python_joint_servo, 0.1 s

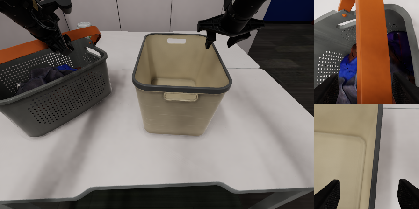R joints 16 99 -88 -14 52 21, 444 -218 245, 55 -2 -84, -1 -100 1, 59. L joints -12 93 -76 14 36 29, 447 240 250, 69 0 -73, -55 -65 -52, 56. Camera -7 -17 424, 72 -3 -69, -3 -100 1
right.servo_j([0.287, 1.723, -1.533, -0.250, 0.911, 0.367])
right.gripper.move(0.059)
left.servo_j([-0.206, 1.629, -1.319, 0.246, 0.637, 0.506])
left.gripper.move(0.056)

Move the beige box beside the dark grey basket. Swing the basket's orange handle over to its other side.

right.gripper.move(0.060)
left.servo_j([-0.168, 1.651, -1.398, 0.179, 0.690, 0.584])
left.gripper.move(0.051)
